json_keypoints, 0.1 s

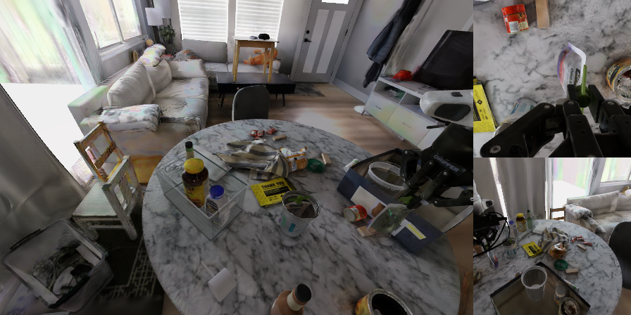R 383 -48 236, 2 0 -100, -87 49 -2, 18. Camera 431 387 515, 59 -52 -62, -63 -78 5
{"arm": {"points": [380.5, -47.1, 356.1, 399.6, -56.8, 236.5, 366.7, -38.4, 235.7]}}

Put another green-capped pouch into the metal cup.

{"arm": {"points": [420.6, -25.0, 364.3, 429.3, -30.2, 244.3, 411.7, -20.0, 244.3]}}
